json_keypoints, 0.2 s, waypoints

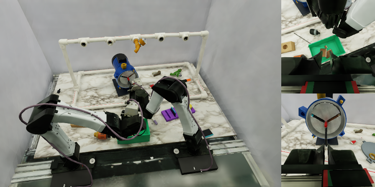R 408 -23 109, 98 22 1, 22 -98 0, 6. L 123 -4 137, 81 -31 -50, -36 -93 1, 26. Camera -425 22 886, 71 -9 -70, -12 -99 0
{"right": {"points": [291.0, -49.1, 107.7, 405.2, -10.0, 109.3, 410.9, -35.2, 109.2]}, "left": {"points": [26.0, 34.1, 197.3, 114.6, -25.2, 137.4, 131.2, 18.0, 137.1]}}

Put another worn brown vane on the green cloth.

{"right": {"points": [295.7, -49.3, 104.1, 410.3, -12.3, 102.4, 414.8, -31.8, 102.7]}, "left": {"points": [26.0, 33.7, 197.4, 114.7, -25.4, 137.5, 131.3, 18.4, 137.2]}}
